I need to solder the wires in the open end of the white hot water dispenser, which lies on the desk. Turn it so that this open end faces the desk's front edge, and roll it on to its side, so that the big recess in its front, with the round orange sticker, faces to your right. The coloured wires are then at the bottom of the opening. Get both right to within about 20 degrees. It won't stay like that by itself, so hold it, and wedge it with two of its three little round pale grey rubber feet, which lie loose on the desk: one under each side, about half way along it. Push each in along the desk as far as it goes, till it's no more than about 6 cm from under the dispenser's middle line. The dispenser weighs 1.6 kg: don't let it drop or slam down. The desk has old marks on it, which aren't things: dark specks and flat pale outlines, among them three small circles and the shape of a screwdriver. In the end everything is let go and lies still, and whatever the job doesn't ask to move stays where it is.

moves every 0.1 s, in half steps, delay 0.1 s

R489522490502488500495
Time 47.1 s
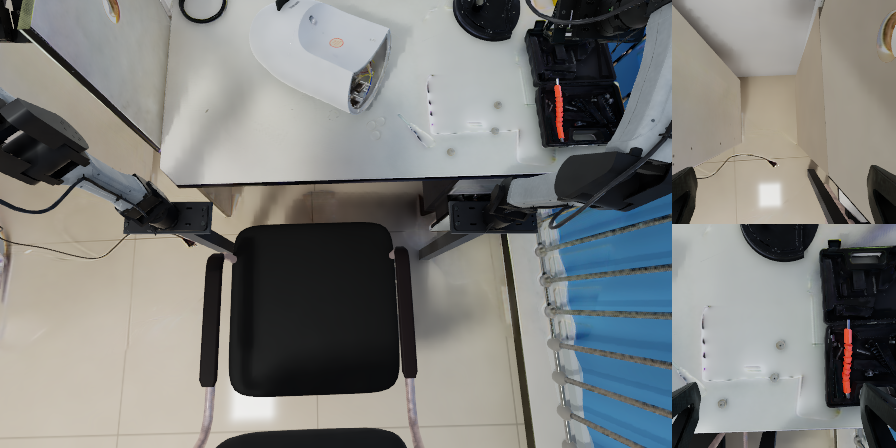C578 R607646371500588548600500501098 L355643368499588548600500501098

R481544481504476503495
R461578464507454505488
R448590458513438506490
R440598457519426507483
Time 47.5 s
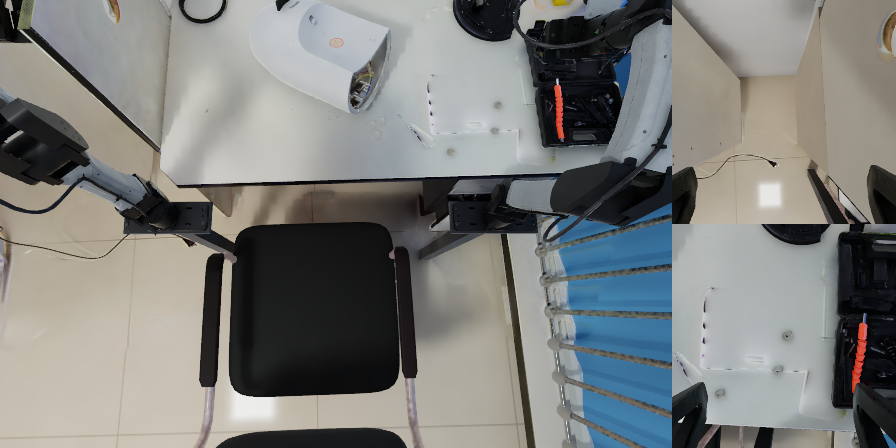C578 R604656366493589546599502512087 L355643368499588548600500501098

R435596462523420509488
R432598466525416510480
R430598466525414510485
R429600463527412510475
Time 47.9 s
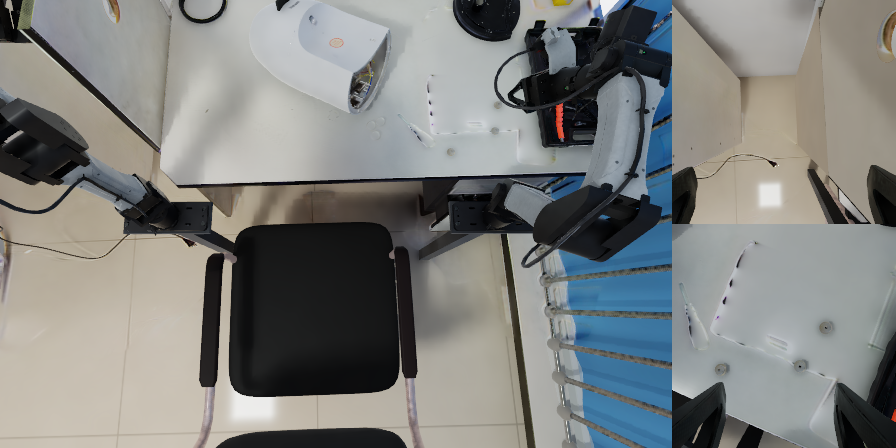C578 R596676357473586543589506545063 L355643368499588548600500501098

R429600459527414512482
R431596460527420512491
R435590462527426512500
R443574475525438512500
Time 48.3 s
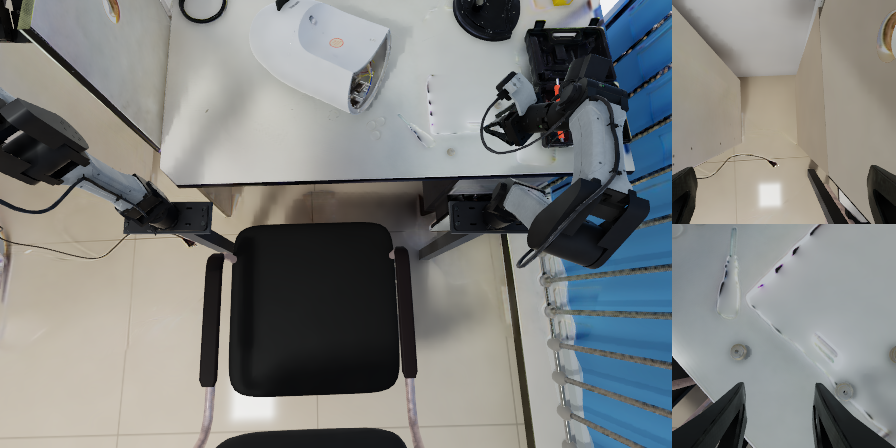C578 R587696349454582533565507575042 L355643368499588548600500501098

R450564485521446511500
R460546498517462509500
R467534503513476508500
R477514505511486508500
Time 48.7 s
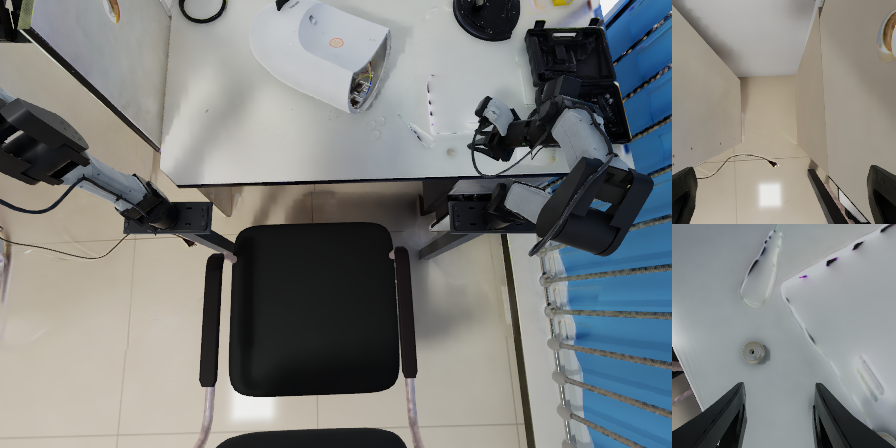C578 R582708346445579526546503589042 L355643368499588548600500501098

R482502501507492509500
R484496498503494508500
R483496491501496510500
R484496487499496510500
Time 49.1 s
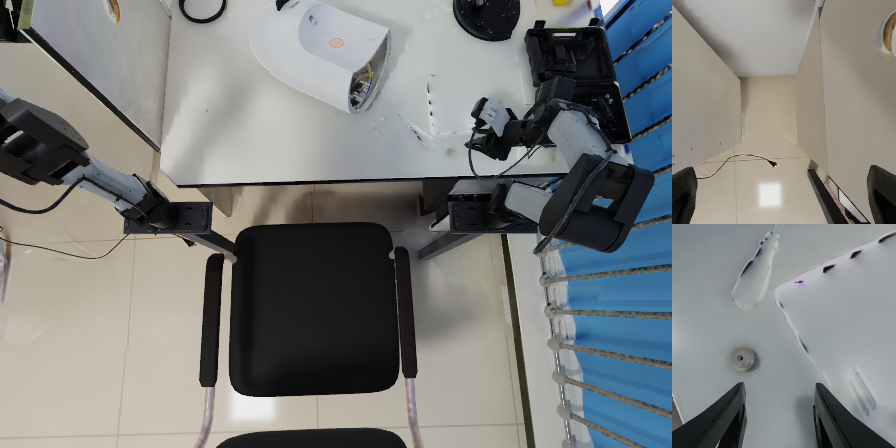C578 R581709348445579528543498590042 L355643368499588548600500501098

R484498486497496510500
R486496488497496508500
R490498488495498505500
R491500491495498505500
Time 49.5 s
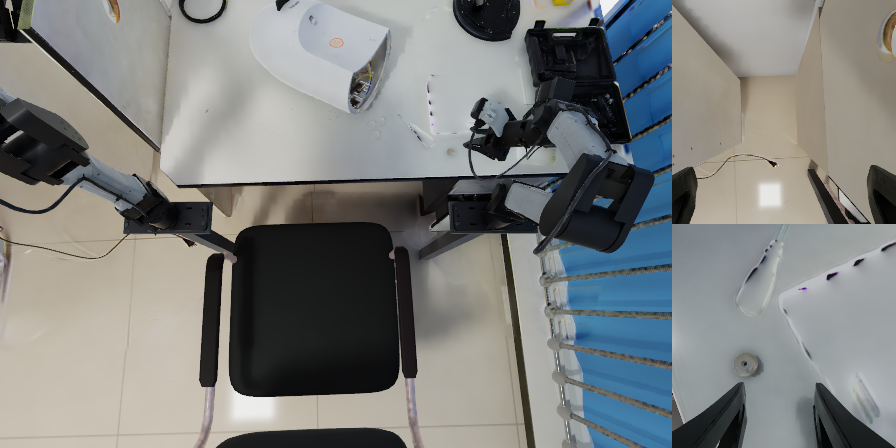C578 R580709348443577528542498591042 L355643368499588548600500501098

R497500492
R499500496
hold
hold
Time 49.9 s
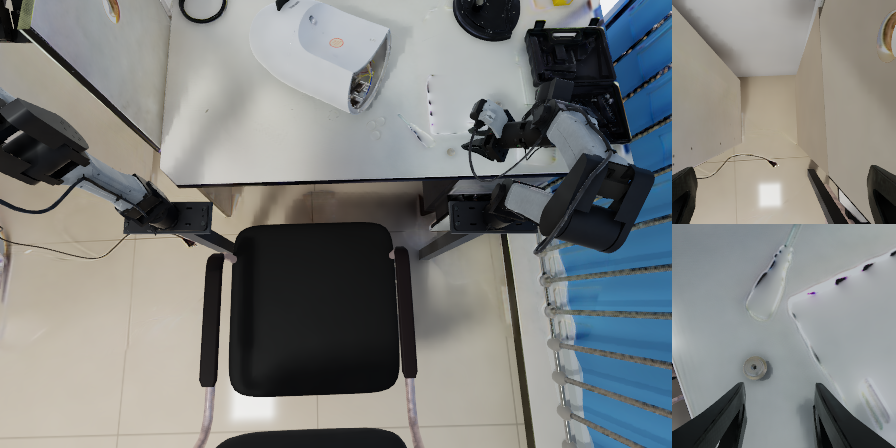C578 R579709347441576526541500591042 L355643368499588548600500501098

hold
hold
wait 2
R492502487499496494500
R480504473497492490500
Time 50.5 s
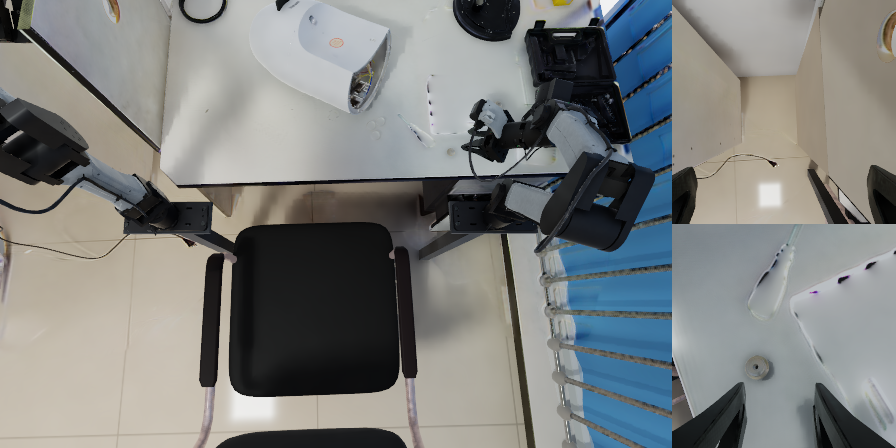C578 R579709346440576526541501591042 L355643368499588548600500501098

R476524472497492490500
R481540479496498489500
R495542493493504491500
R501536510499506490500
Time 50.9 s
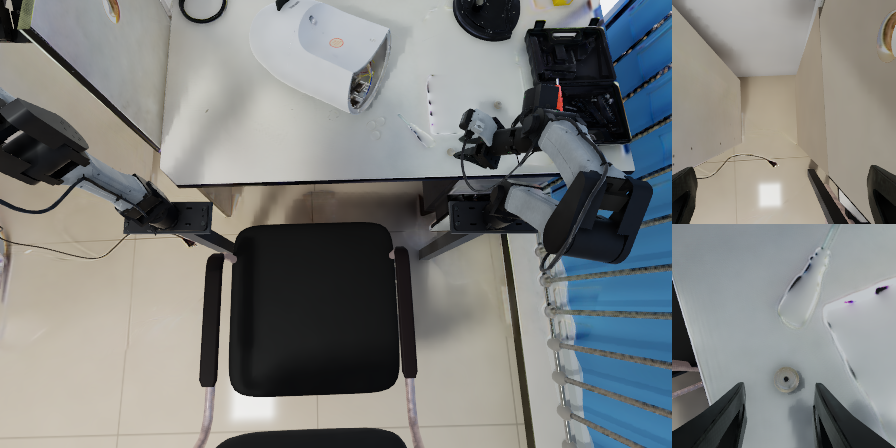C578 R574712341440577520534502594042 L355643368499588548600500501098

R505532519503506492500
R503532519505506493500
R505528519505506493500
R503520519507504493500
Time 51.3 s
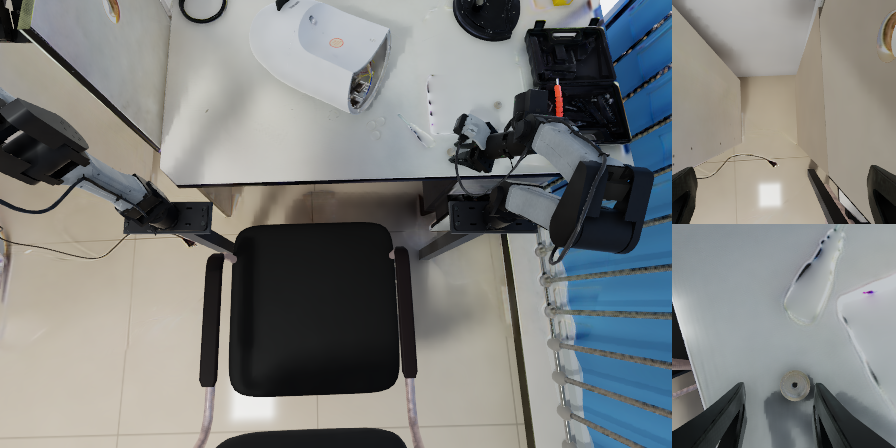C578 R573716341441578518535504594042 L355643368499588548600500501098

R505520519507504493500
R504520517505504493500
R504522515505506493500
R504518515505506493500
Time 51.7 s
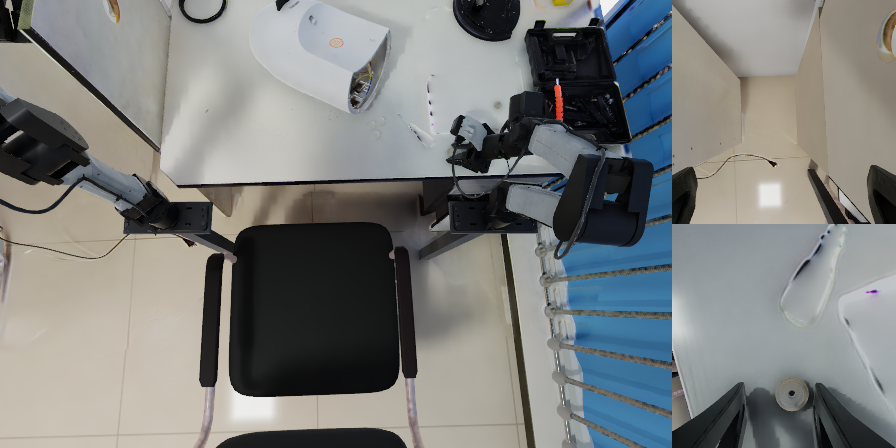C578 R572719342441578519534503594042 L355643368499588548600500501098

R508514515505506495500
R508510511503506494500
R509510507501504492500
R509510505499504492500
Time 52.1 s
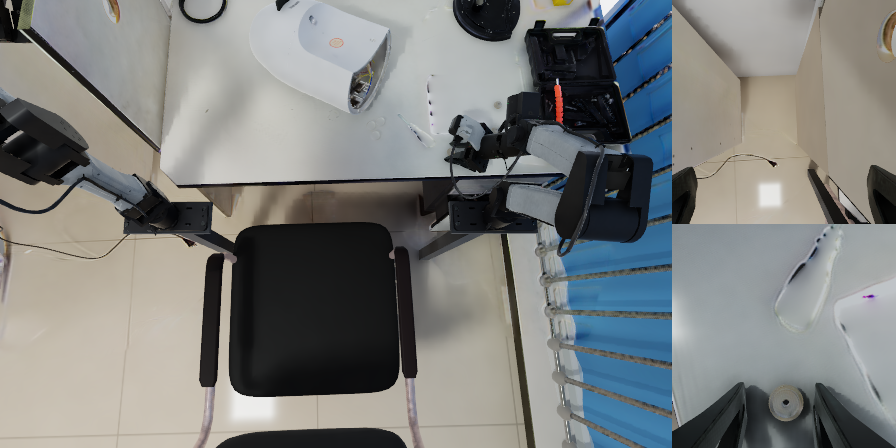C578 R571720343440578521535502594042 L355643368499588548600500501098

R509510505499504492500
R510510503499504492500
R510510501499504494500
R510510499499504494500
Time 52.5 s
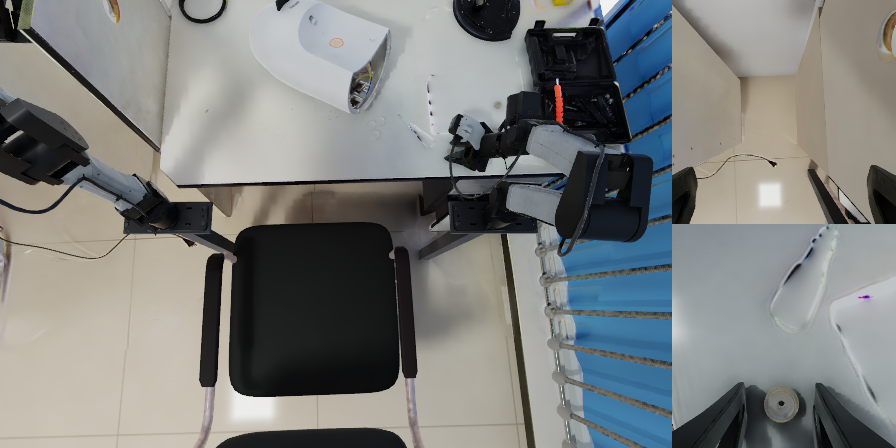C578 R571720344441578522535501594042 L355643368499588548600500501098

R508508499499504494500
R508508499499502494500
R508508497499502496470
R507508497499502496470
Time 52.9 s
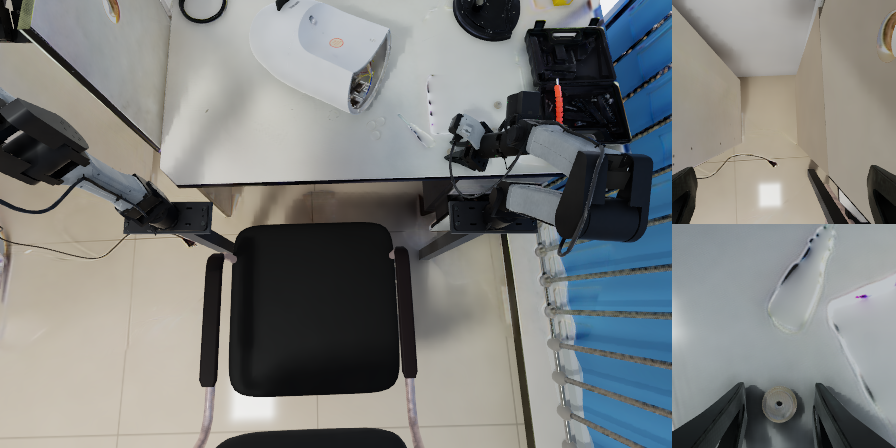C578 R571720344441578522536501593035 L355643368499588548600500501098

R507508497499502496484
R507508497499500494494
R507508497499500494494
R507508497499500494494
R507492497499500494504 L492480501508496501500
R507476497 L484462502516494502500
R494450497 L477438503526490502500
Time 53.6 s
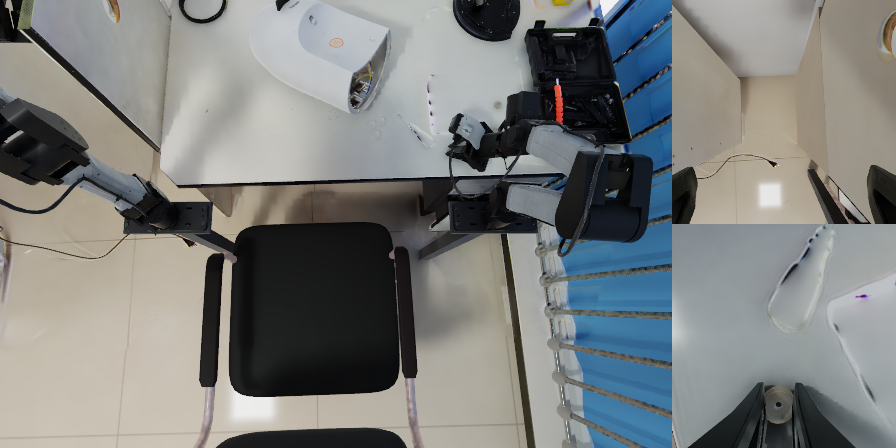C578 R572720344442578522537501593019 L354643367498587548600501502098

R476424500 L475422504534488501500
R428420506499494504500 L481410505540488500494
R394430505497496506500 L487404508543490498494
R366454501493498507500 L495394509547492499494
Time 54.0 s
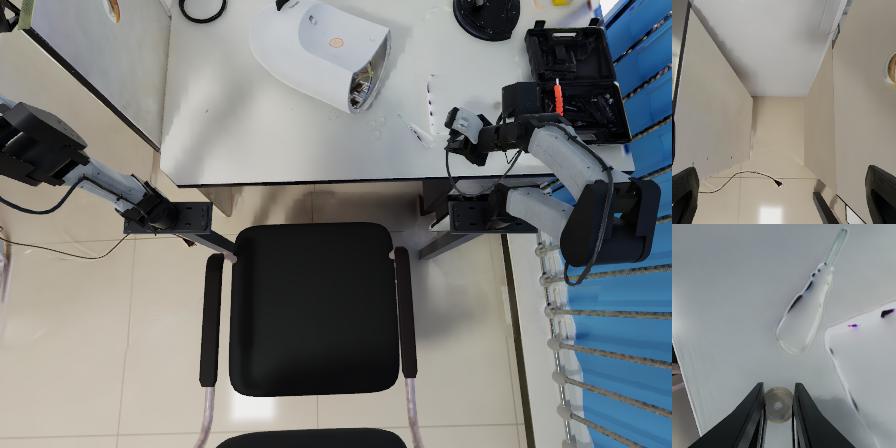C578 R566711343444580520531499595019 L349633367492580560600503509095

R355460511497506506500 L501386508549492499500
R345462522503514508500 L519384509549494499494
R337462525508518511500 L535382507549496499495
R331466520510522514500 L562388503544502500492
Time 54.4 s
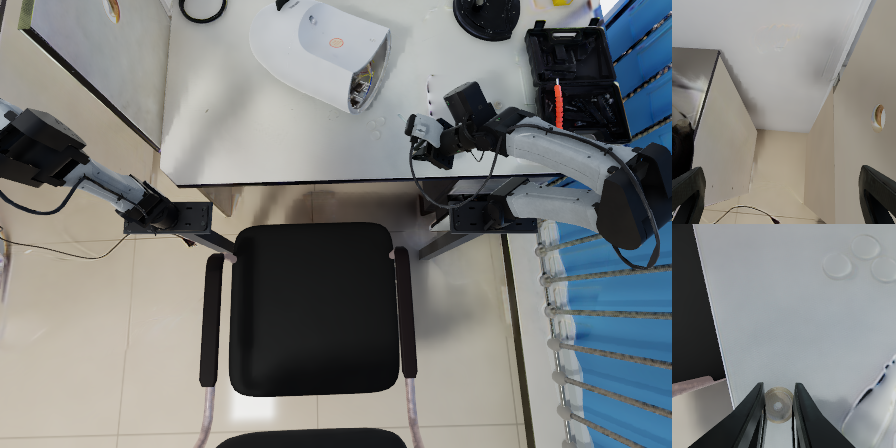C578 R544711337446584508522504597019 L348619368488566574599501515088

R324462517514522516500 L583394502540506500494
R318462516514520518500 L603410501530512500492
R318464514511518520500 L611424500524514500494
R321466520509516520500 L614446496516516498492
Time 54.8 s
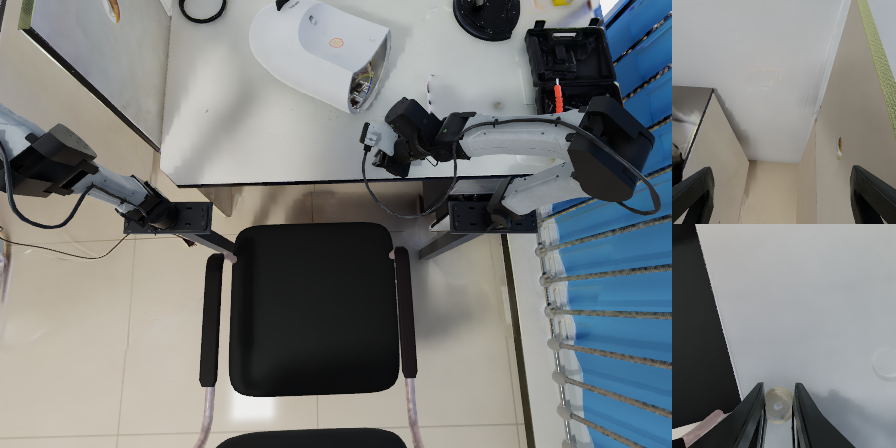C578 R520712333449585511524502597019 L360605369490553584599500511077

R325466525507512519500 L613464490508512497494
R342472531508508517500 L611478488502510498492
R358478532506504517500 L607490485496508499495
R391492526504502515500 L596504480492506501492
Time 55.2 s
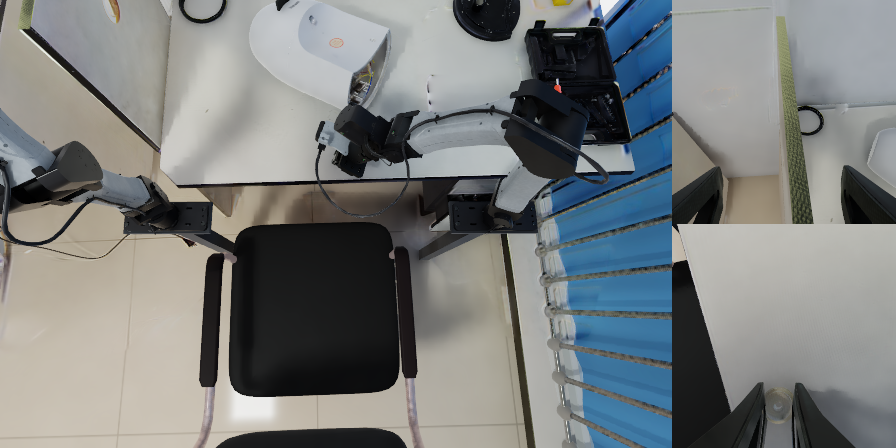C578 R496713335448584515528501596019 L382600369503550587600499497067

R414502520502500512500 L584514478490502501494
R437504513502500512500 L574524475490500501493
R446500510504498513500 L570534476488500502495
R452494509504498515500 L566542477488500502493
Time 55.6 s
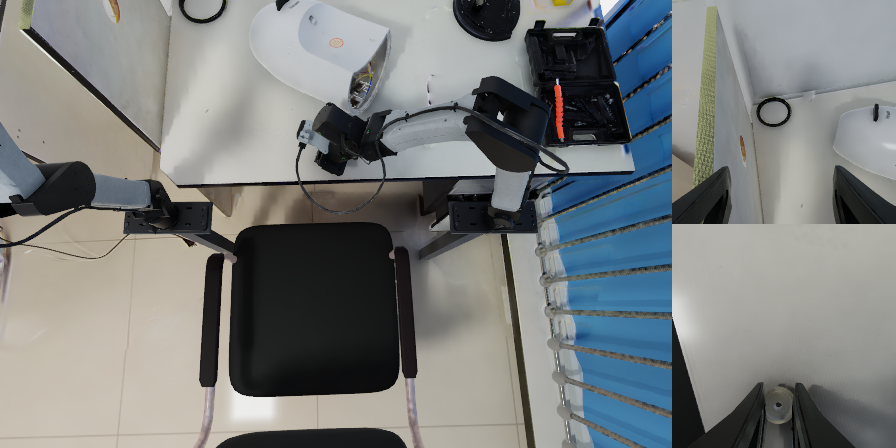C578 R487718337448584515529501596019 L401603367514554583599499484058

R452488511506498515500 L563544481488500502495
R452486509506498515500 L561552483488500502493
R458492508504498513500 L561552483492502503495
R463496507503498510500 L561560483493504503493
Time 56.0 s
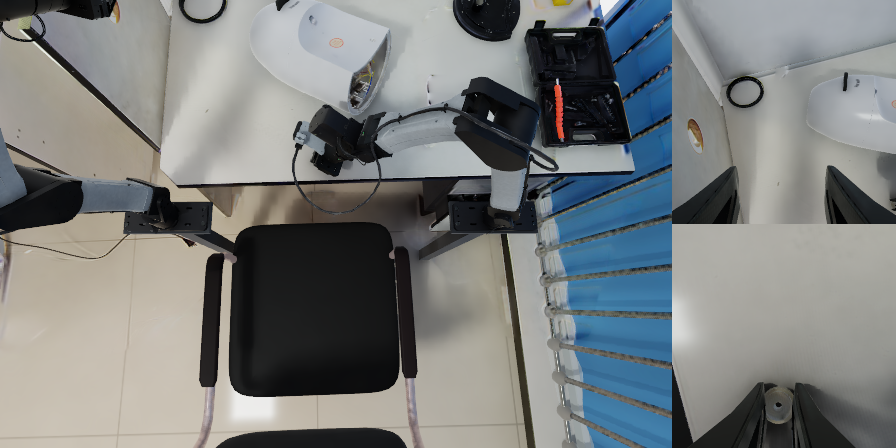C578 R484720338447583516529501596019 L416613362521564574596499474049

R469502506503498508500 L561560483498506502500
R473502504501498506500 L559562484500506498500
R479502503501498506500 L561562487503508496500
R482502499501498504523 L561564487503510496500
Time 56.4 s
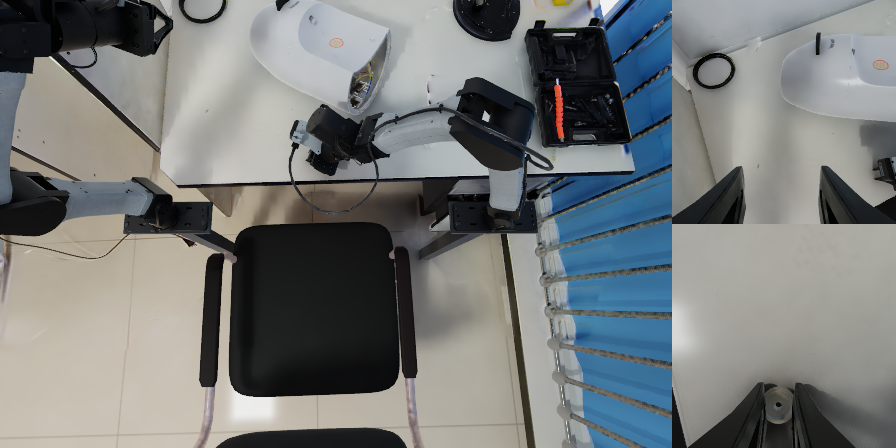C578 R482720339444581517529501596019 L428627357525571566593501464044

R484502500499498504523 L563564487505512495500
R486502498500496502515 L564566489505514495500
R488502498 L565568487505514493500
R495484495 L564568489507516491500
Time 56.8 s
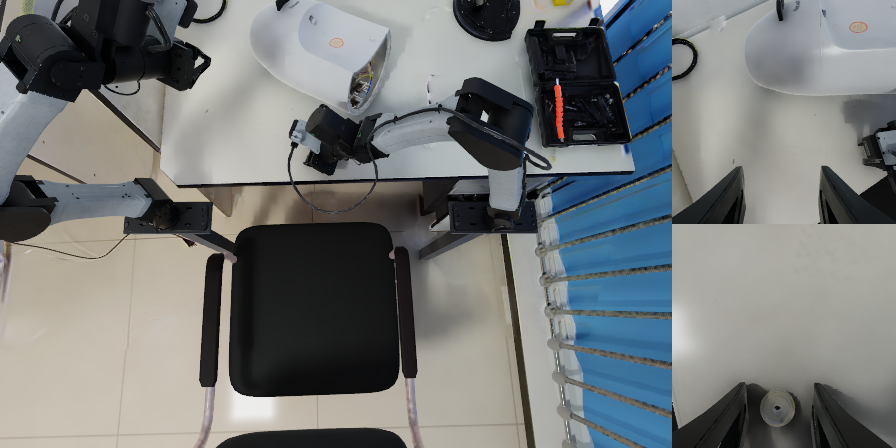C578 R481720339443581517530500595041 L439643352531574559588501453044

R505468493 L565570487507516491500
R526438488510494501500 L563570487507518491500
R547412483520490503500 L565570485508518489500
R582396476543482510500 L567572486508520489500
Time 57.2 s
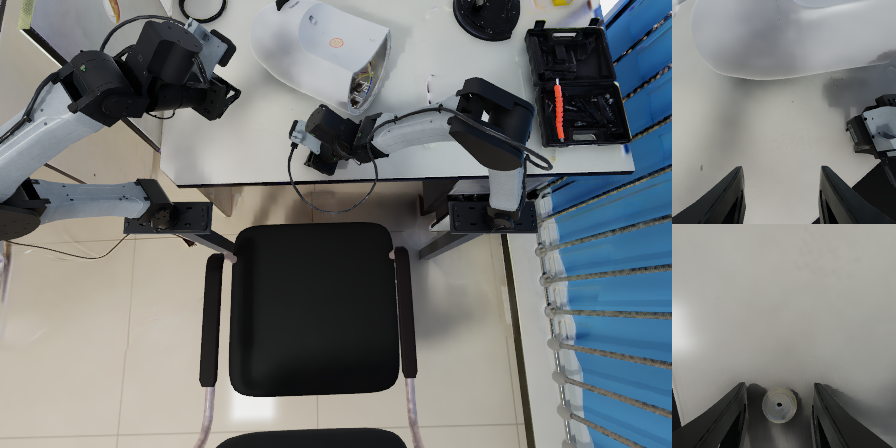C578 R483719338445582517529500596041 L448659348536576553582502442044

R604392481562478517500 L569572484506522489500
R617394503576476521500 L571570484506522487500
R607390530583476526500 L573574482506524487500
R592374560588476531500 L576580481506526489500
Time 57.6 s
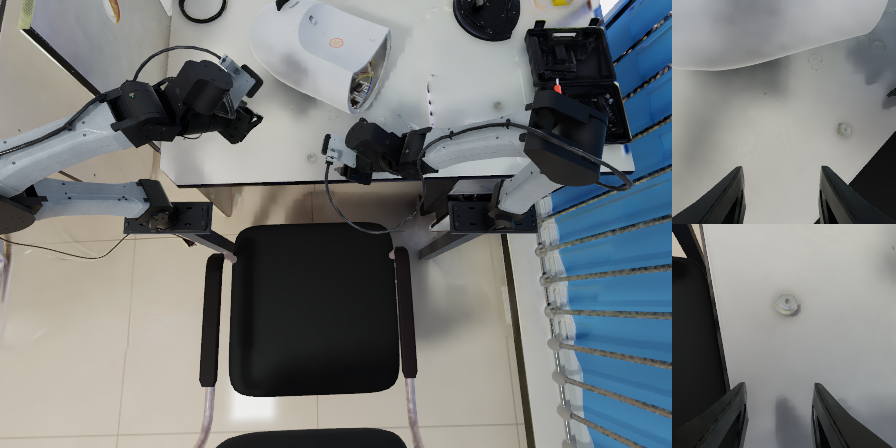C578 R503709332441575528516477596041 L456675343542577548575501433044

R585364579590476533500 L576580479504528488500
R581360599592476532500 L576574481506528489500
R576362600593472528500 L573572482506528487500
R560374600590466521500 L569562486506526487500
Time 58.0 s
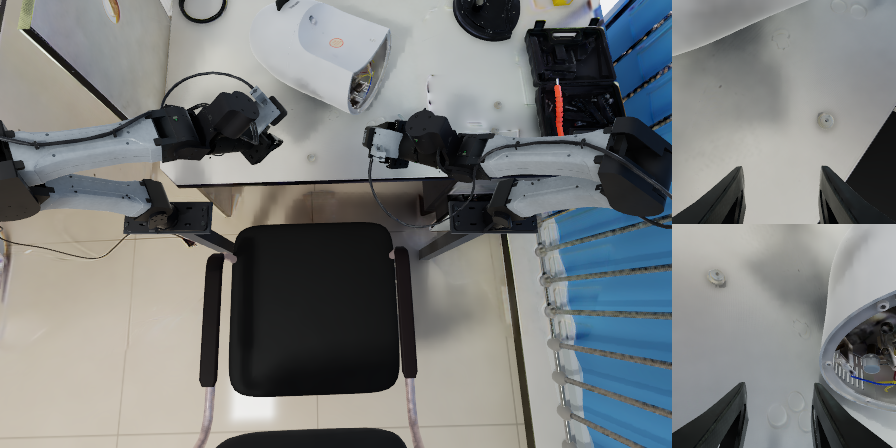C578 R520695345430553548513444581041 L465692339547578541565501424044

R544384597590460517500 L564556489506524487500
R518402585583456512500 L560542493506520485500
R498414570579454510500 L553534494506518487500
R472426540565458510500 L543524498506514487500
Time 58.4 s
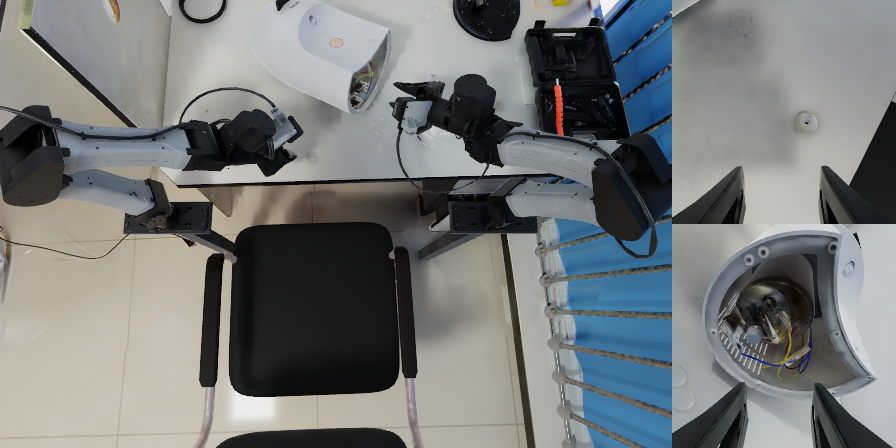C578 R531686364424533556509421560041 L471705337551578536557501418044

R456418526557466514500 L536516501506512489500
R460412510546476517500 L524506501503508490500
R477420505536486515500 L518498501503506492500
R488434500526492514500 L512496500503504494500
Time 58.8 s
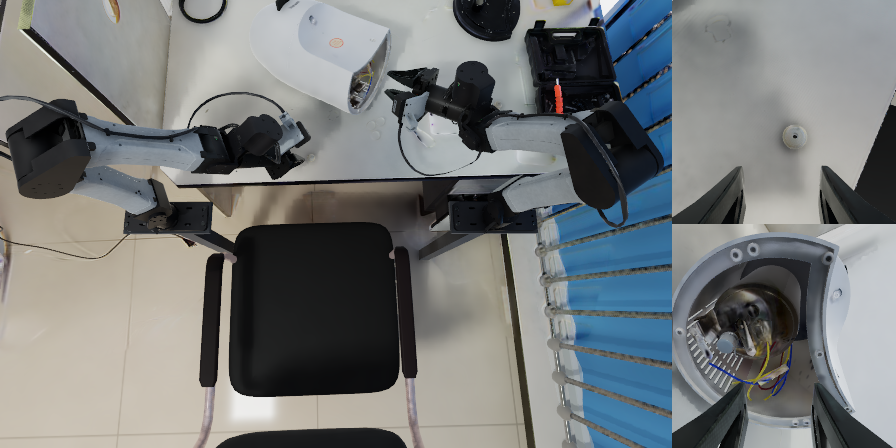C578 R527684370417524550503412547041 L475708337555576535553500415044

R492446499521494511500 L506498499503504496500
R494450499517494511500 L504500499
R494456499515494508500
R496460499513496508500
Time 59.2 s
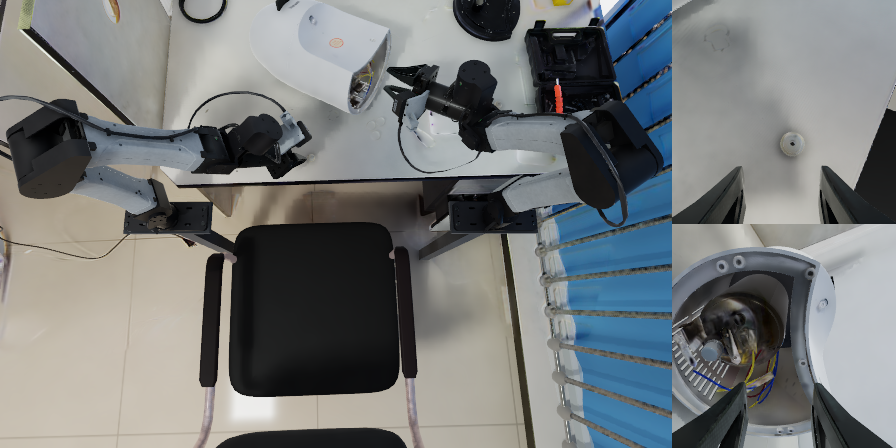C578 R527681370415520549504410543041 L476708337557575535552500415044

R498466500511498506500
R500478500507500505500
R500490500
R502498502
